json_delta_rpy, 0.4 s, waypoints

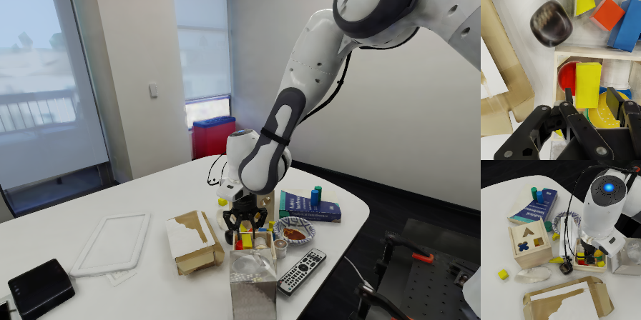R 586 -5 84, -1 -1 -100, -73 -69 1, 44. Camera 155 518 612, 60 -71 -37, -77 -63 -4

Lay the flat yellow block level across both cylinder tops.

{"arm": {"position": {"x": 1.5, "y": -0.9, "z": -21.1}, "rotation": {"roll": 0.1, "pitch": -0.3, "yaw": 0.2}}}
